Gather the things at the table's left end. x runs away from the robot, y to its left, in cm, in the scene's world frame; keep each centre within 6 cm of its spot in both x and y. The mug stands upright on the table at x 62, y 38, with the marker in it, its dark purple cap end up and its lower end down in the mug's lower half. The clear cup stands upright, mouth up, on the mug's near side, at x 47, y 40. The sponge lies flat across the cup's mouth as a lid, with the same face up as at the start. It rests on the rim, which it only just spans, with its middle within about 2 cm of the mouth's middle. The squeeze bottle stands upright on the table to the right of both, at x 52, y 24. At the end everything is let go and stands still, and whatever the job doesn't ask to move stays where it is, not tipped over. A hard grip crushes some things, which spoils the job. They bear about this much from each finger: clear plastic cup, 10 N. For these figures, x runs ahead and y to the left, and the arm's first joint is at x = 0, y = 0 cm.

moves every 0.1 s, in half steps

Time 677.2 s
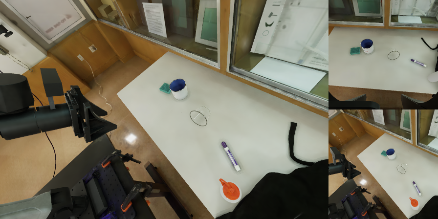C551 R435569299557565550566499425073

R511510502500498500473
R520518506500498500473
R547548511499494502486
R569582515496490507507
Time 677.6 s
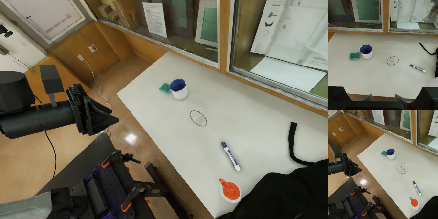C551 R441568301560560553566499425048

R587622515494486510500
R590648515493480515500
R596650514496476514500
R597644515498474511500
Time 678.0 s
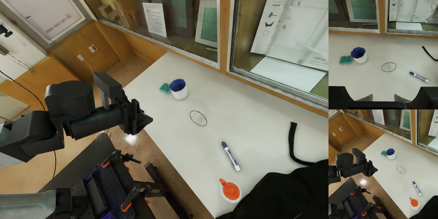C551 R462585305558559556570500428045

R594640513503472507500
R594632513505472503500
R595622511508472503500
R601612510510472499500
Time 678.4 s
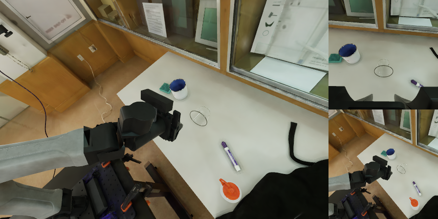C551 R481605306551557564576503436045

R598606510512470493500
R592606511512470493500
R562598514509474496500
R539588518506478499500
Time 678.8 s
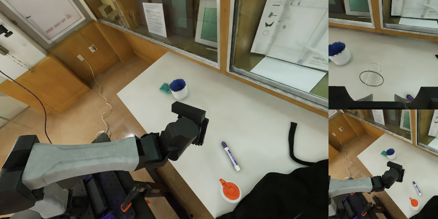C551 R497621307546551572583503444045

R513562517503484502500
R505544515502490501500
R499528509502494501500
R497524505
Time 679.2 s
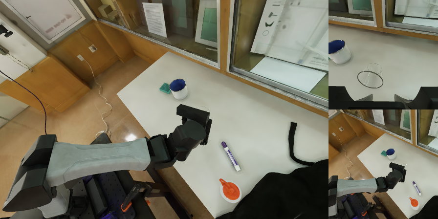C551 R499625309544549575585504448045

R496526502
R494526501
R494528501
R496528500
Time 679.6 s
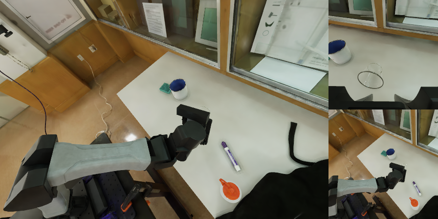C551 R499625309544549576585504448045

R496524500
R497516501
R499504502
hold
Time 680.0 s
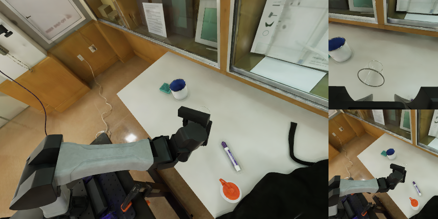C551 R498628309542550576586505449045

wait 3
R502504501501500498500
R503508502504502498500
R507522507512504493500
R504538509518506495500
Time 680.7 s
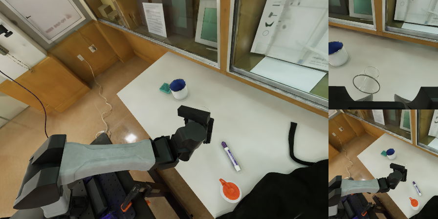C551 R503625311548541578586497449045

R490564508527506506500
R479590508535506515500
R477596507544502521500
R476592504548498526500
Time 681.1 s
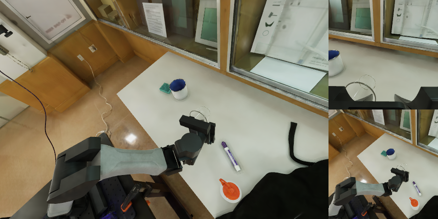C551 R506632314551518584585499448045

R474578507543494518500
R476560515540492509500
R487538535531492496500
R495524544527492491500
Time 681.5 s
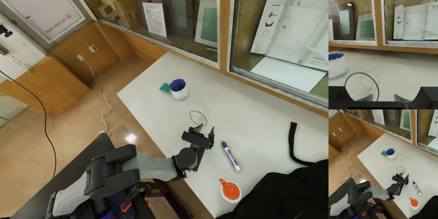C551 R506641316549498587587504451045

R503520552517496496500
R503522559510496504500
R505516551506498506500
R508512536505500508500
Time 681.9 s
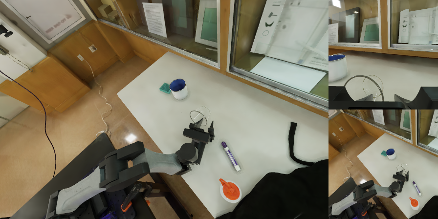C551 R506643325545492589589503455045

R507512519502504508500
R504514509501504510500
R500512507502504508500
R498512506502504508500
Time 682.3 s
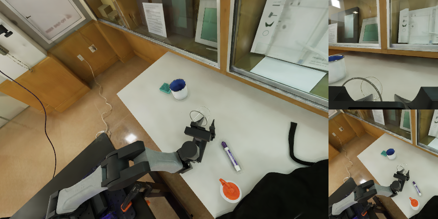C551 R507644326545492589589503455045

R496512507502502508500
R496512507502502508500
R497510505502502508500
R497508505501502506500
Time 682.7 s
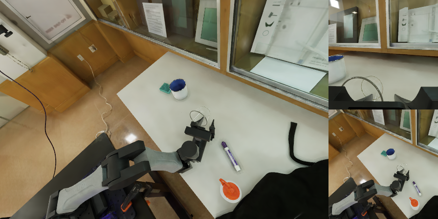C551 R507645327546492588589505454045

R498506503
R498504499
hold
R499504497
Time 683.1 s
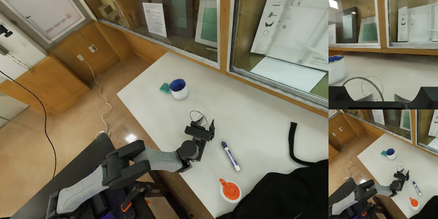C551 R507645327547492588588506454045

hold
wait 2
R498502499499500502463
R498502499499500502463
R498502499499500502477
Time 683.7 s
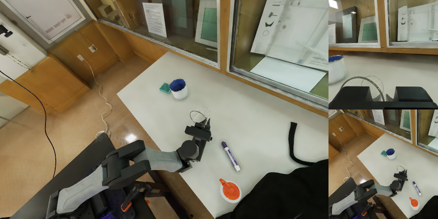C551 R507645327547493588588507454010

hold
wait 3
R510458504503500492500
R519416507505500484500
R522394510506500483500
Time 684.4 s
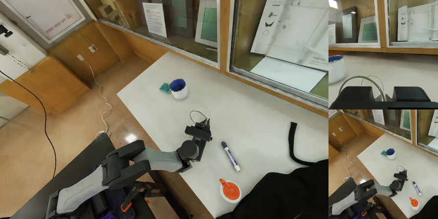C551 R507645327547493588588507454007

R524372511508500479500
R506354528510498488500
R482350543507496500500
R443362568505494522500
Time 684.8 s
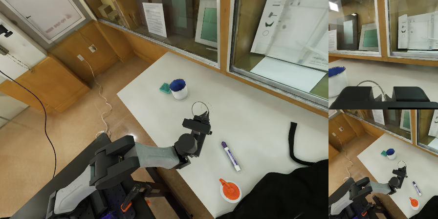C551 R506631330546493588588509454007

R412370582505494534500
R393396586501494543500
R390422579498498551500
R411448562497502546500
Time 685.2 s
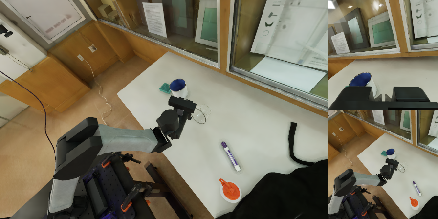C551 R487622344541511591585533458007

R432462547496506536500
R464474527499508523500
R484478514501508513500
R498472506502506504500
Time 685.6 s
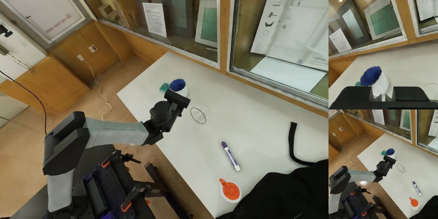C551 R479625349540522589577544455007

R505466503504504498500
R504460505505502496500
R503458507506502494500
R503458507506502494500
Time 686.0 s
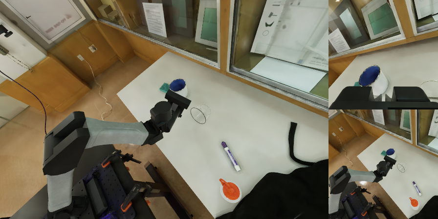C551 R479625348541523588576545453007

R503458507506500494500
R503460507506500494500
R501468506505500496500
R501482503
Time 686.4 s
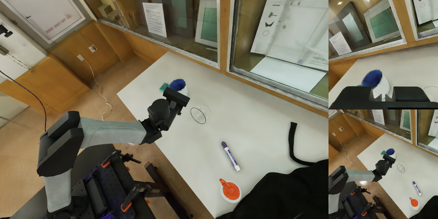C551 R479620349541520589577544454007

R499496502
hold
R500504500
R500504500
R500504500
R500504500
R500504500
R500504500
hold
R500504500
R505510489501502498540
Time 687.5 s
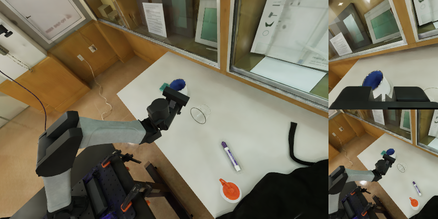C551 R479620349541520589577544454007

R507516478500504496540
R520540446500510493527
R530560419500514488505
R555586388500520478500
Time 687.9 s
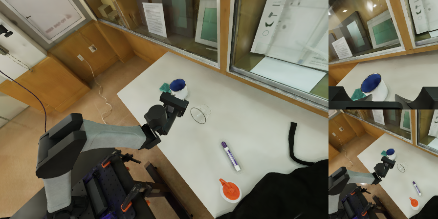C551 R482618344547509588580539454047

R567618369494524472500
R567638372488522466500
R567632384486520458500
R557608418487512461500
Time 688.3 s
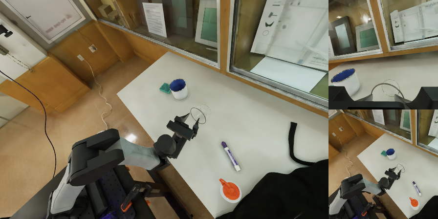C551 R493634324559497580579522442046

R555582447487506465500
R538546474488500474500
R525526487491498480500
R513520491494496487500
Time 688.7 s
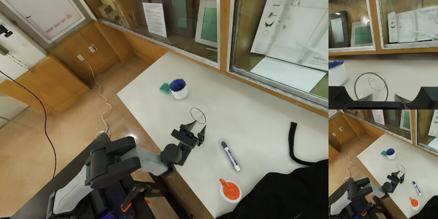C551 R498640320561493579579510440046

R510522492495498492500
R506524490496498495500
R506522490
R508522491
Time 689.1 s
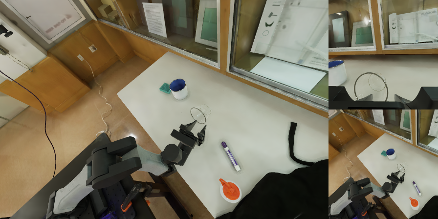C551 R498640320560492580580509441046

R509522489
R505520489
R502510494
hold
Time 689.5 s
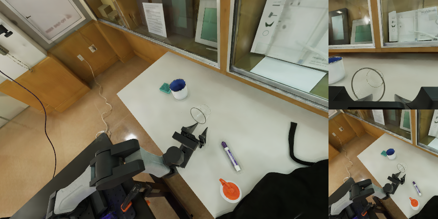C551 R499643319560493580580507440046

hold
hold
hold
hold
R511498512
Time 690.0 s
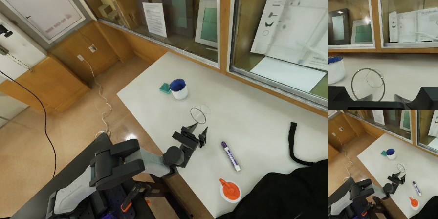C551 R500643319560492580580507441046

R521494523
R532502539
R533512552
R522520552
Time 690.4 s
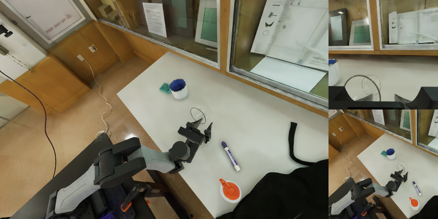C551 R505643324559492581581506442046

R513522544
R510516525
R509510513
R506506506
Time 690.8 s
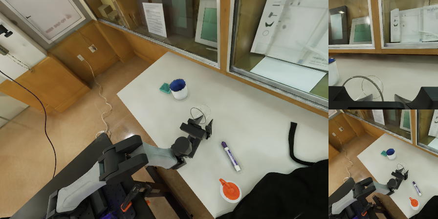C551 R507645328558492581581506442046

R503506507
R501508506
R498508506
R498508506
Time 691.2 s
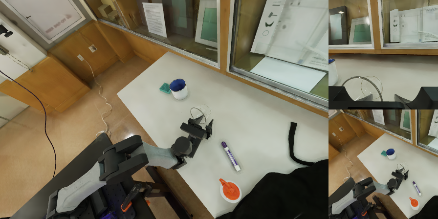C551 R507645328558492581581506442046

R498508506
R498506506
R500504504
R502500501
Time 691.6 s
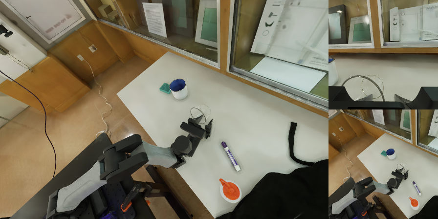C551 R507646329559493580581507441046

hold
hold
hold
R501500498502500501462
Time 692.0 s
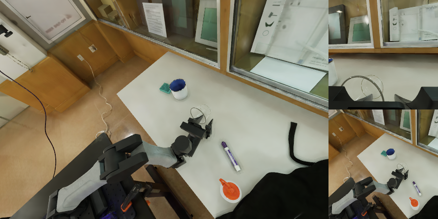C551 R507646329560493580580507441046

R501500498502500501462
R498500499502500501477
hold
hold
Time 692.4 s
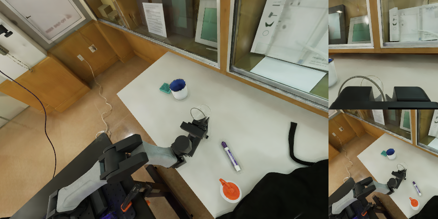C551 R507645329560493580580507441007

hold
hold
hold
hold
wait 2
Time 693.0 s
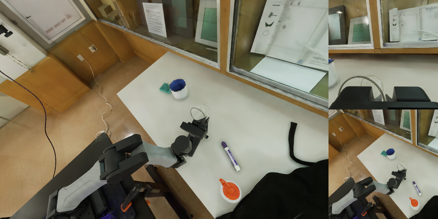C551 R507645329560492580580507441007

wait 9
R510460504502500494500
R521416508505500484500
R524392511506500483500
R526372512508500479500
